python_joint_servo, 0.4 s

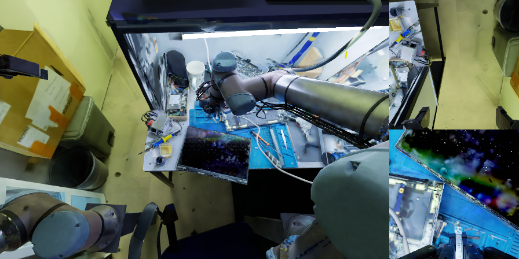R joints 112 -67 104 -126 -90 0, 488 -53 64, 0 0 -100, -38 92 0, 9. L joints 72 -127 111 -102 -82 -14, 366 448 433, 49 -2 -87, 2 100 -1, 88. Camera 81 14 748, 42 4 -90, 5 -100 -2
right.servo_j([1.947, -1.178, 1.814, -2.197, -1.565, -0.006])
right.gripper.move(0.009)
left.servo_j([1.261, -2.220, 1.938, -1.772, -1.434, -0.248])
left.gripper.move(0.088)

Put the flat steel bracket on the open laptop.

right.servo_j([1.943, -1.182, 1.815, -2.198, -1.565, -0.009])
right.gripper.move(0.000)
